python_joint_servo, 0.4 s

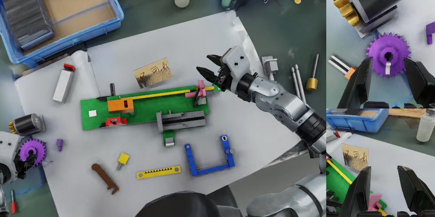R joints -33 -75 30 -9 80 13 11, 349 -165 124, 75 52 -41, 50 -85 -16, 35. L joints -39 86 -35 21 -46 36 -48, 278 336 38, 36 -23 -90, -52 -85 1, 42. Camera 155 4 824, 17 -5 -98, -30 -95 0
right.servo_j([-0.579, -1.312, 0.522, -0.160, 1.388, 0.221, 0.191])
right.gripper.move(0.035)
left.servo_j([-0.675, 1.499, -0.609, 0.364, -0.806, 0.627, -0.840])
left.gripper.move(0.042)

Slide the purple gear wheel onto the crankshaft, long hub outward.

right.gripper.move(0.036)
left.servo_j([-0.688, 1.462, -0.620, 0.380, -0.784, 0.624, -0.824])
